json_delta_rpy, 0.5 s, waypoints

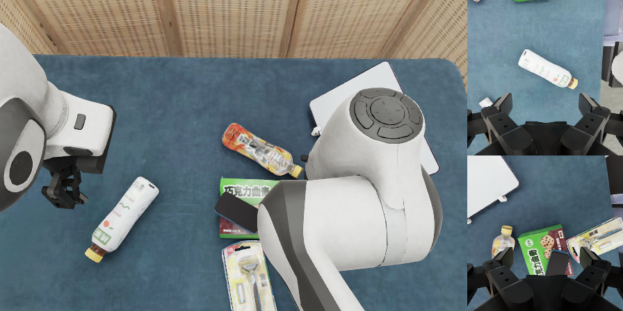R 334 -142 243, 3 0 -100, -98 20 -3, 85. L 326 251 305, -2 2 -100, -100 0 2, 85. Camera 147 -8 863, 38 3 -92, 8 -100 1

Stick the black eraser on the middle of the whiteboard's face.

{"right": {"position": {"x": 1.0, "y": 131.5, "z": -96.9}, "rotation": {"roll": 0.2, "pitch": 1.6, "yaw": -14.7}}}
